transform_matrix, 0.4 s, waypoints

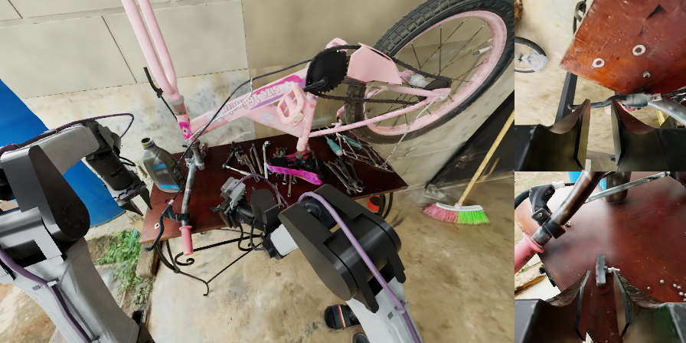R 382 197 35, 37 93 -8, 93 -37 1, 26. L 330 409 89, 0 1 -100, 78 -63 0, 24. Camera 54 -2 558, 68 14 -72, 13 -99 -7
right matrix: 0.025 0.931 0.365 0.382 0.081 -0.366 0.927 0.197 0.996 0.006 -0.084 0.035; gripper: 0.026
left matrix: 0.626 0.780 0.004 0.330 0.780 -0.626 0.007 0.409 0.008 -0.001 -1.000 0.089; gripper: 0.024

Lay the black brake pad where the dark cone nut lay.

right matrix: 0.028 0.931 0.364 0.378 0.081 -0.365 0.927 0.200 0.996 0.003 -0.086 0.023
left matrix: 0.625 0.781 0.004 0.330 0.781 -0.625 0.006 0.408 0.007 -0.001 -1.000 0.089; gripper: 0.025
